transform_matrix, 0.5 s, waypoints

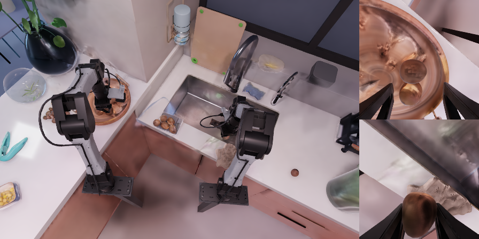R 295 -278 126, -1 8 -100, 24 -97 -8, 41. L 355 314 229, -3 0 -100, -97 -23 3, 62. Camera -141 -50 1094, 46 1 -89, 7 -100 2
right matrix: 0.970 0.243 -0.013 0.295 0.243 -0.966 0.084 -0.278 0.008 -0.085 -0.996 0.126; gripper: 0.041
left matrix: 0.234 -0.972 -0.025 0.355 -0.972 -0.234 -0.004 0.314 -0.002 0.026 -1.000 0.229; gripper: 0.062

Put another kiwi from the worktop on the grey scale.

right matrix: 0.992 0.109 0.071 0.335 0.103 -0.991 0.086 -0.220 0.079 -0.078 -0.994 0.141; gripper: 0.037
left matrix: 0.212 -0.977 0.015 0.359 -0.977 -0.212 0.004 0.320 -0.001 -0.016 -1.000 0.235; gripper: 0.064
